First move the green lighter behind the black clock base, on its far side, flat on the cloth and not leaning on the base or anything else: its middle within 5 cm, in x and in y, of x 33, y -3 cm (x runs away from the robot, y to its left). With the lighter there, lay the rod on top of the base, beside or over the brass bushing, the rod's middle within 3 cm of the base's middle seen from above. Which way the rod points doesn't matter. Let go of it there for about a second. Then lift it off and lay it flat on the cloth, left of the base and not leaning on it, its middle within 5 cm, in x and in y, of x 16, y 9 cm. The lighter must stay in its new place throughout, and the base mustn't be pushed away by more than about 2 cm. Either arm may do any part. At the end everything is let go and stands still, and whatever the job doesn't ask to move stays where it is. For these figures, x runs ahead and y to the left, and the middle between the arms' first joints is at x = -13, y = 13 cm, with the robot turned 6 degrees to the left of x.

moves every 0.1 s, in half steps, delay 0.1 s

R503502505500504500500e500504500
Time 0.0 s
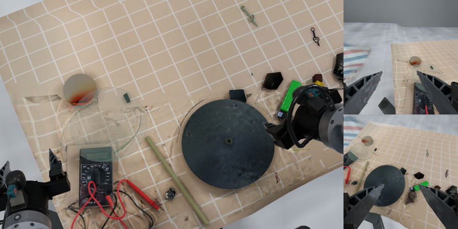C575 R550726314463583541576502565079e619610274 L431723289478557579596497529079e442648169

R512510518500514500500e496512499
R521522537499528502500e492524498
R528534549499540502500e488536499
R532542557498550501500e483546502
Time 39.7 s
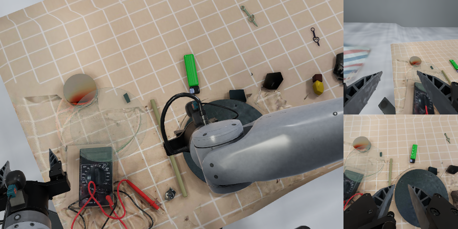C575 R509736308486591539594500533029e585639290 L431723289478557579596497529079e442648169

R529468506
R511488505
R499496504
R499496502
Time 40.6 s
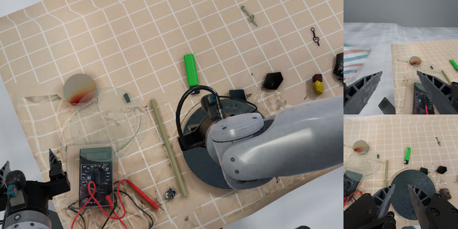C575 R514731308486591540594500533029e592635291 L431723289478557579596497529079e442648169

hold
hold
hold
hold
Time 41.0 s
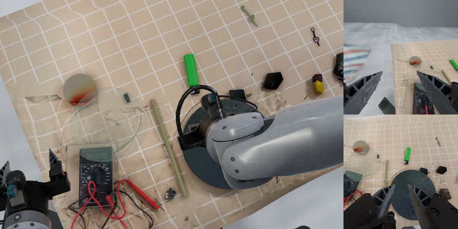C575 R514731309486591540594500533029e592635291 L431723289478557579596497529079e442648169

hold
hold
hold
hold
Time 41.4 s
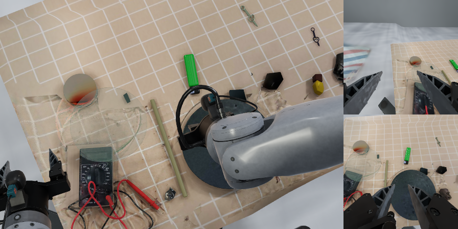C575 R514731309486591540594500533029e592635291 L431723289478557579596497529079e442648169

hold
hold
hold
hold
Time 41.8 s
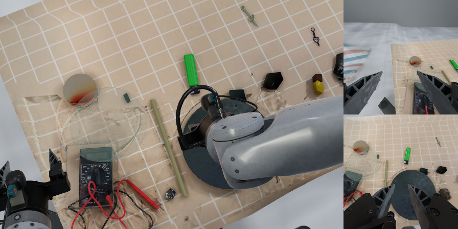C575 R514731309486591540594500533029e592635291 L431723289478557579596497529079e442648169

done
